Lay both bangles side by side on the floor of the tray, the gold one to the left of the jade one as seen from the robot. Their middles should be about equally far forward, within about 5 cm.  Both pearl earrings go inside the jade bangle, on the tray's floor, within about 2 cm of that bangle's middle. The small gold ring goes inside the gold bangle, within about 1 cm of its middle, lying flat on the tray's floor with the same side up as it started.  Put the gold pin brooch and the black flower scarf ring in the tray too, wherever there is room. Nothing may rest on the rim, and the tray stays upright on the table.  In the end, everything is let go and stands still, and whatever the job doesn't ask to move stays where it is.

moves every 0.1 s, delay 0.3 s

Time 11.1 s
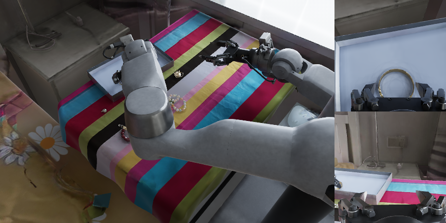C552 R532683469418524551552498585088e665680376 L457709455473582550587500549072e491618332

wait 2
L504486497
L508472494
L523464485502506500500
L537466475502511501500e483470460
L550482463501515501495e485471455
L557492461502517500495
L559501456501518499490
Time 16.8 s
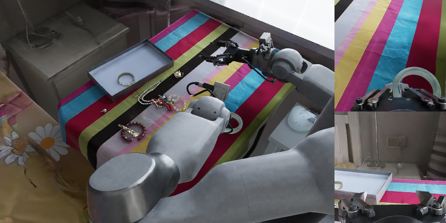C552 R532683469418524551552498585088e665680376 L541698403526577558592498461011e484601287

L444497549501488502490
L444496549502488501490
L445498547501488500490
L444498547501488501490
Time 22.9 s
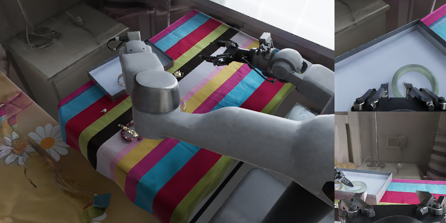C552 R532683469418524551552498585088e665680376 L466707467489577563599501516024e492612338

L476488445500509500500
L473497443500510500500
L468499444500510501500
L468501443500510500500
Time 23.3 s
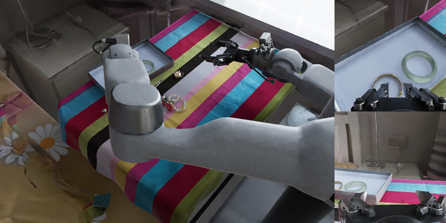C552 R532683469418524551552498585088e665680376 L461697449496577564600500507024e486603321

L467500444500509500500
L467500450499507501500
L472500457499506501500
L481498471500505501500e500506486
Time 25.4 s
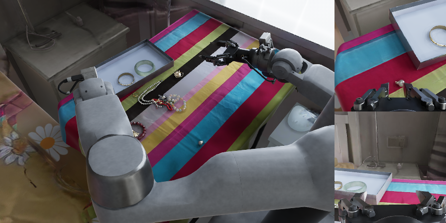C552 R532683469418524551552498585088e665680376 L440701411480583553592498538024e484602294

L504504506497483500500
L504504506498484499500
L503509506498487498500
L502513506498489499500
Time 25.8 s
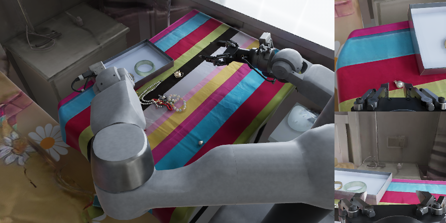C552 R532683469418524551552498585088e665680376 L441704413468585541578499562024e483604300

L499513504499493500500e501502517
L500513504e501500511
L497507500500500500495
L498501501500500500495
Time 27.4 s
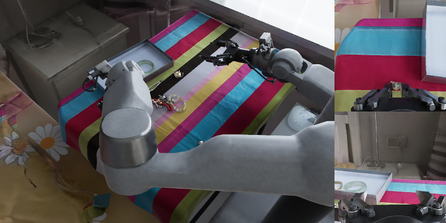C552 R532683469418524551552498585088e665680376 L441710416462587532565500576013e484606310

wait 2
L502487499
L505475499
L513466514501503501500
L523466526501506501500
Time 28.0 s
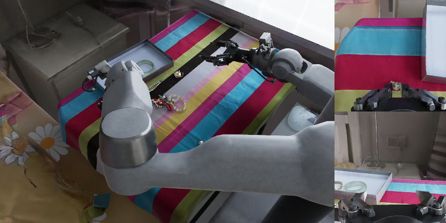C552 R532683469418524551552498585088e665680376 L442709415463587532565500576013e484606310

L534476541501509500500
L539486551501511500500
L541495554500511500500
L538497553500511501500
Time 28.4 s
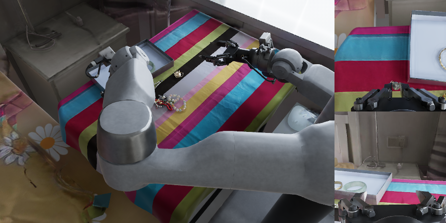C552 R532683469418524551552498585088e665680376 L448699421464587534569500573013e484602311

L537498553501511501500
L537500552501510500500
L533501546500509500500
L528501540500508500500
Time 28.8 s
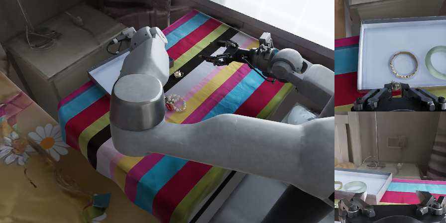C552 R532683469418524551552498585088e665680376 L464696442470587539579500561013e487602326

L518500528500505500500
L512500519500503500500e510493519
L505500509e505492510
L500498503
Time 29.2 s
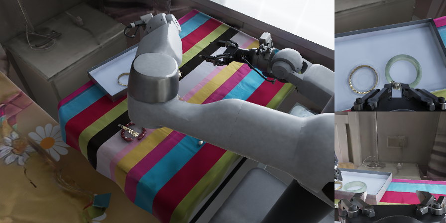C552 R532683469418524551552498585088e665680376 L477697459475587543586500550013e492603340

L498499501
hold
hold
hold
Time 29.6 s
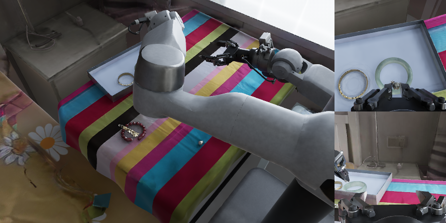C552 R532683469418524551552498585088e665680376 L479697462476587543587500549013e494601345

hold
L496509508
L491519514
L488528515
L486530514
L488522511
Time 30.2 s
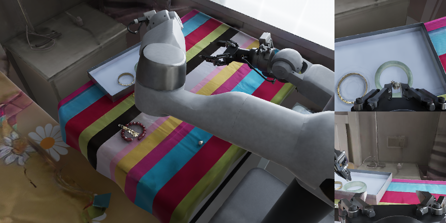C552 R532683469418524551552498585088e665680376 L478698465476587544588499548013e496603347

L491516506
L495507502500499501514
L498504499500500500506
L501502499
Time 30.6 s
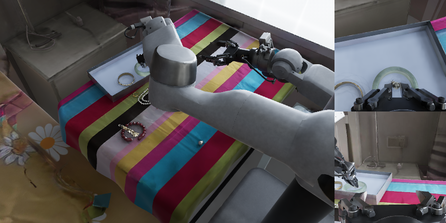C552 R532683469418524551552498585088e665680376 L474708471476587544588499548013e501608354

L499502498e501497502
L498502498
L498500499
hold
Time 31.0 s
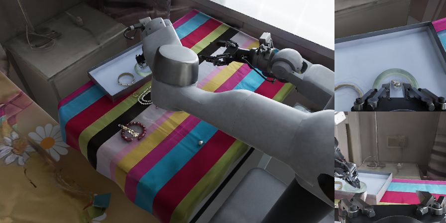C552 R532683469418524551552498585088e665680376 L474709471477587544588499548020e502609355

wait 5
L503490493
L506479486
L508470470500494500500
L509469457500488500500
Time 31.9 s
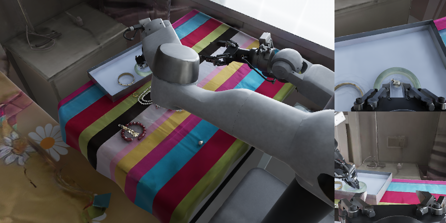C552 R532683469418524551552498585088e665680376 L473709470476587543587500549020e501608354

L509481447500483499507
L506491444501480499507
L504499447500480499509
L503501454500482499506
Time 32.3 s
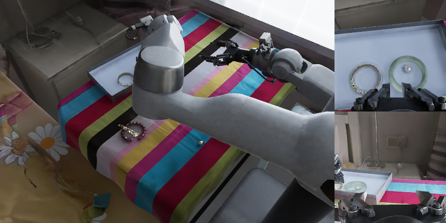C552 R532683469418524551552498585088e665680376 L474698456469587539579501561020e493602342

L504502469500488499505e494510482
L503504478500492499500e496511486
L502503491500496499500
L502502497
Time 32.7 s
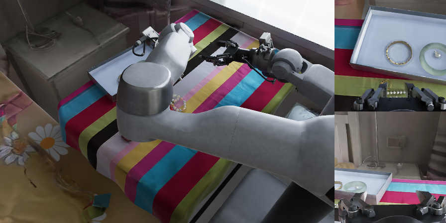C552 R532683469418524551552498585088e665680376 L473697436459587529559500581030e488601331

hold
hold
hold
L496511503
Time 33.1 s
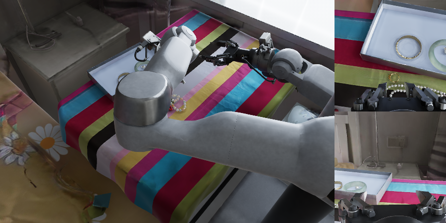C552 R532683469418524551552498585088e665680376 L474697432458587527555500584032e487603328

L491521506
L487527506
L486527506
L490520505
L493514503
L497507502500500501495e501509500
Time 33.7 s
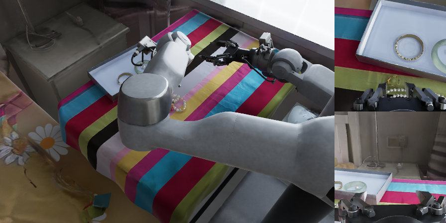C552 R532683469418524551552498585088e665680376 L470705435459587527555500584032e488607330

L498503500500500501495e500507498
L501501500500500499494
L499500500500500500494
L499500500500500500494
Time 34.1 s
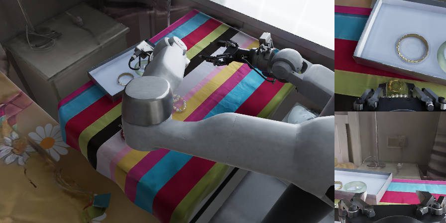C552 R532683469418524551552498585088e665680376 L468709436458587527555500584029e489610332

L499500500500500500494
L499500499500500500494
L499500500500500500494
L499500500500500500494
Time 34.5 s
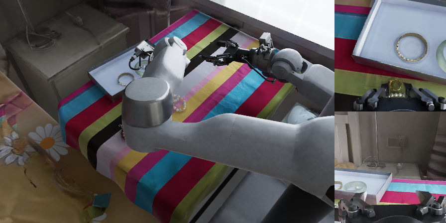C552 R532683469418524551552498585088e665680376 L468709436459587527555500584022e489611332

L499500500500500500495
L499500500500500500495
L499500500500500500507
hold
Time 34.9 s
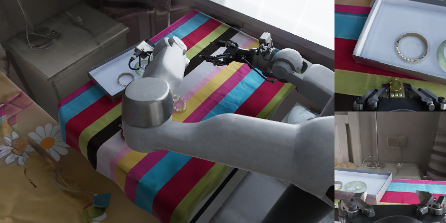C552 R532683469418524551552498585088e665680376 L468709436459587527555500584020e489611332

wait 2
L501486499
L503471499500501500500
L499463509501507501500
L495465516501511501500
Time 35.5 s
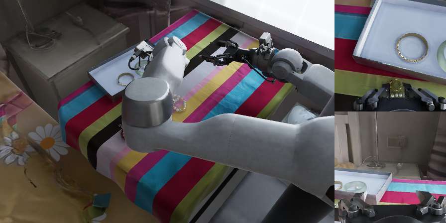C552 R532683469418524551552498585088e665680376 L468709436459587527555500584020e489611332

L487479522501515500500e499492499
L482490528501518500500e501497505
L482499520500513501500
L487501515500509501500
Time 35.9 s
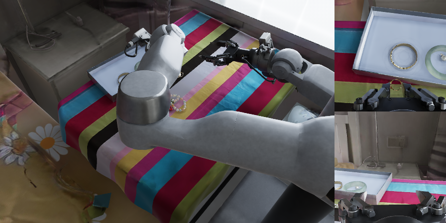C552 R532683469418524551552498585088e665680376 L468697439463587532565500576020e488604330

L494500509500505500500
L495499502e501494504
hold
L500498502
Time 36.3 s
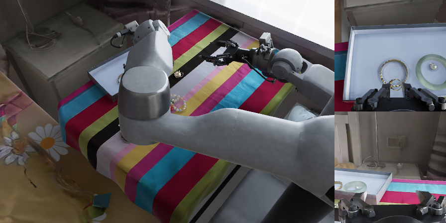C552 R532683469418524551552498585088e665680376 L463697447469587538577499563020e489604332

L501499502
L501499502
hold
hold
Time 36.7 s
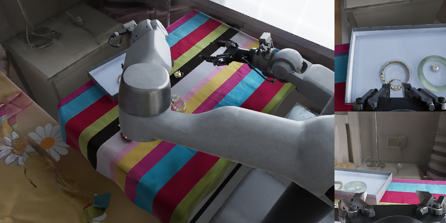C552 R532683469418524551552498585088e665680376 L462697447469587538578500563020e489603333

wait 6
L496510505
L491520511
L489529512
L487530511
L490523507
L492516504
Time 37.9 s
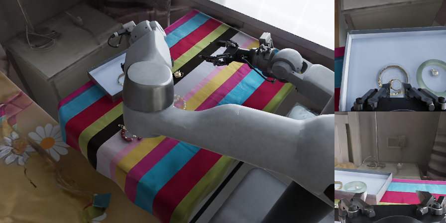C552 R532683469418524551552498585088e665680376 L460700451469587539578499562020e491605336

L496508501500499501514e504499507
L499504499500499501508e502496504
L499501498499500500505
hold
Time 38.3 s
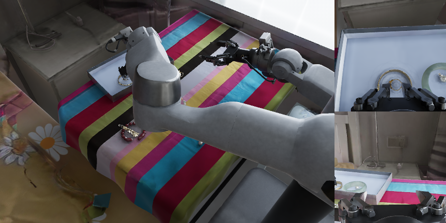C552 R532683469418524551552498585088e665680376 L457708455469587539578499563021e494609342

hold
hold
hold
hold
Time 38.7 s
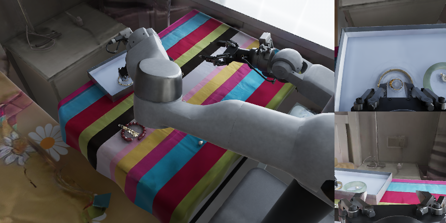C552 R532683469418524551552498585088e665680376 L457708454469587539577500563028e494608343

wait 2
L501487496
L502474491
L505468475502496502500
L510470460503493503500
L519486446502492502500
L521494441503490503500
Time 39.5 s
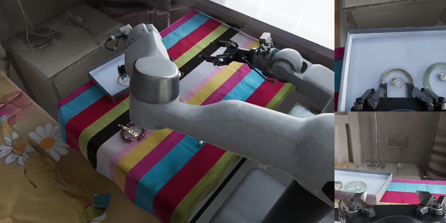C552 R532683469418524551552498585088e665680376 L457702451467587538576500565028e492604338

L522502436503489503500
L523504435503490502500
L522505435502490503500e495513450
L521505435502489503500e498516452
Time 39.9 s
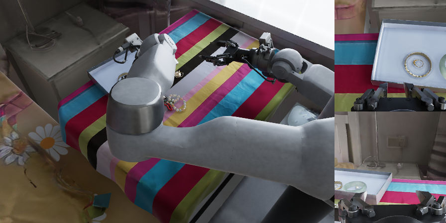C552 R532683469418524551552498585088e665680376 L460696433458583536567501575028e485600321

L522506444503490501500
L517504450503491502500
L512503464501494502500
L511504474500497500500
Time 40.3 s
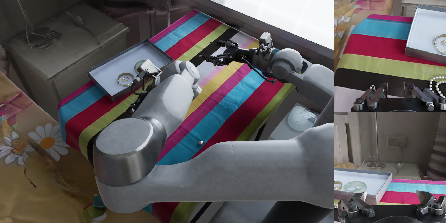C552 R532683469418524551552498585088e665680376 L467696404447579531551501586028e483604301

L505502488
L502502494
L501501499
hold
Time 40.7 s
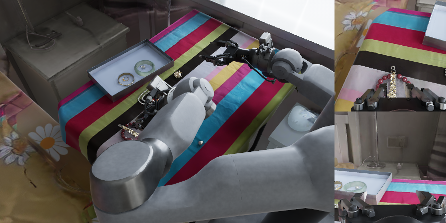C552 R532683469418524551552498585088e665680376 L471697391443577528544500590028e484605292

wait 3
L495510502500499500500
L489520504500498500500
L486526505500497500500
L486526505
L489520504
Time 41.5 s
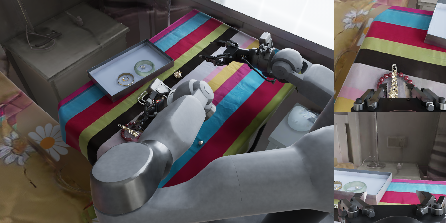C552 R532683469418524551552498585088e665680376 L470699391443577528543500590028e484606292

L492513502
L496506501500499500495
L499503501500499500495
L500501500500500500492
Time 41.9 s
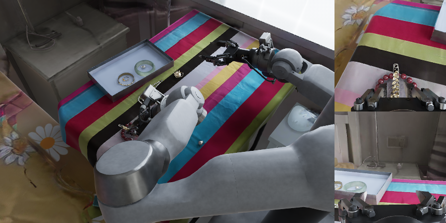C552 R532683469418524551552498585088e665680376 L465708393442577527541499591028e484610296

L500500500500500500492
L500500500500500500492
L500500500500500500492
L500500500500500500492
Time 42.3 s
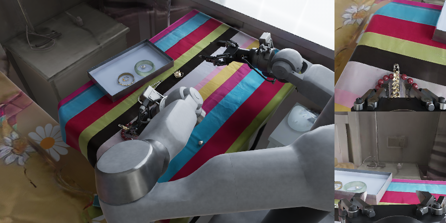C552 R532683469418524551552498585088e665680376 L465709394442577526541499591021e484610296

L500500500500500500494
L500500500500500500495
L500500500500500500495
L500500500500500500495
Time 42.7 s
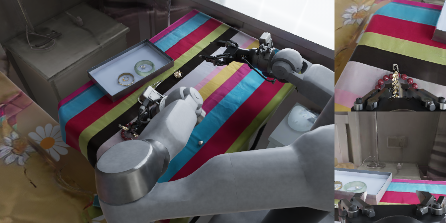C552 R532683469418524551552498585088e665680376 L465709394442577526541499591012e484610296

L500500500500500500506
hold
hold
hold
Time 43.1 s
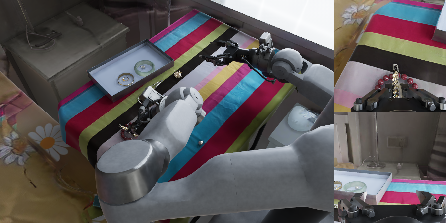C552 R532683469418524551552498585088e665680376 L465709394442577526541499591011e484610297

L497489507
L495478513
L488468534500503499500
L483466548499506498500
L477473559499508497500
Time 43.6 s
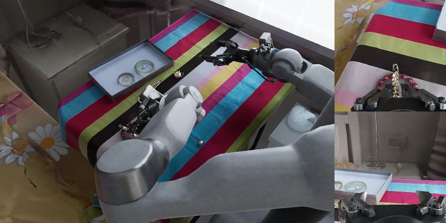C552 R532683469418524551552498585088e665680376 L464707394442577526541500591011e484609298

L475484561498509496500
L474493560497509496500e505506541
L473495560497509496500e508509545
L477500553498508495500
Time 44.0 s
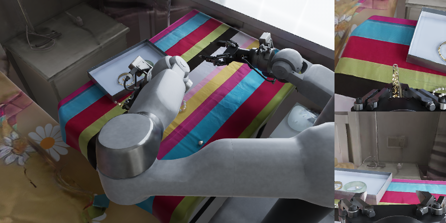C552 R532683469418524551552498585088e665680376 L460698413449581529551500586011e484605308

L479500545498506496500
L482499531498504498500
L486496522499503499500
L491497510
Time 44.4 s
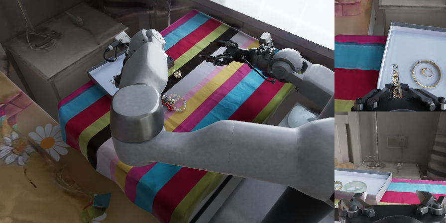C552 R532683469418524551552498585088e665680376 L452698436460586532563500578011e487607324

L495497503
L499498501
L499498501
L499498501
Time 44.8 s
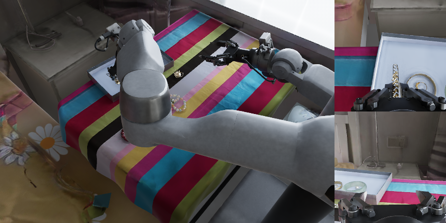C552 R532683469418524551552498585088e665680376 L448697443463587532566500576011e489607333

L499498501
hold
hold
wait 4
L499511501
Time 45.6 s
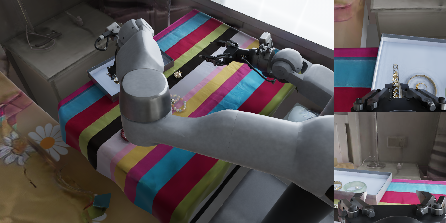C552 R532683469418524551552498585088e665680376 L448697443463587533566500575011e489607333

L498521502
L498530501
L497530500
L497522500
L498516499
L499508499500499500514
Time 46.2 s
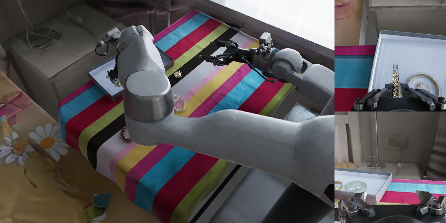C552 R532683469418524551552498585088e665680376 L447703445463587533566500575011e491610335

L500505499500499500510e500497502
L501503499500500500507e500495502
hold
hold
